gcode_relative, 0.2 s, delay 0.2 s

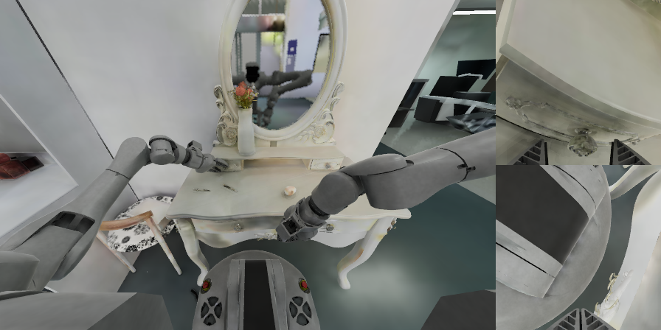R 180 -91 -41, 20 25 -95, 81 51 31, 0. L 517 165 45, 61 -46 -65, -1 -82 57, 49. Base. Camera -119 27 478, 84 0 -55, 0 -100 -1

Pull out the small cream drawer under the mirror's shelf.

T2 G91 G1 X0.8 Y0.3 Z0.5 A0.0 B0.0 C0.0 S50.3
